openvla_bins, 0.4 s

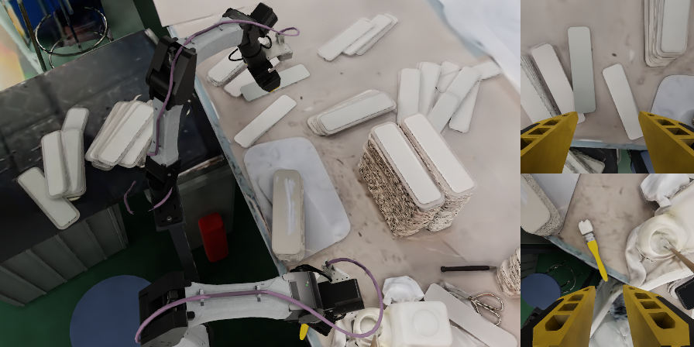R 124 302 1092, 19 31 93, 82 47 -33, 35. L 16 -282 1449, 31 38 87, 44 75 -48, 80. Camera 1225, 0 -52 -85

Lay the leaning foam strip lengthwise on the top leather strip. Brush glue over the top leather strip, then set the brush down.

127 133 150 124 114 112 92 132 117 157 128 123 126 214
